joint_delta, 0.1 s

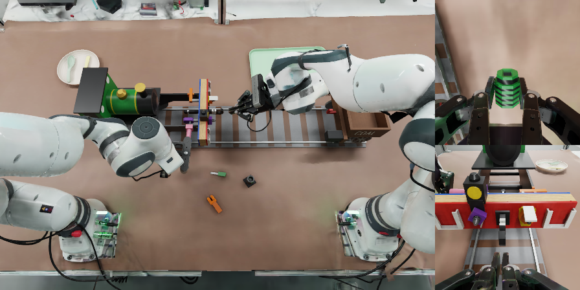R joints 58 17 -16 -130 109 139 -141, 387 -31 146, 2 82 -58, 100 -1 3, 4. L joints -11 -6 -52 -162 -12 158 42, 184 212 82, 0 0 -100, -100 6 0, 31. Camera -92 21 1039, 35 1 -94, 0 -100 -1

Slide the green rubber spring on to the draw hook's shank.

L487482508496478491525469
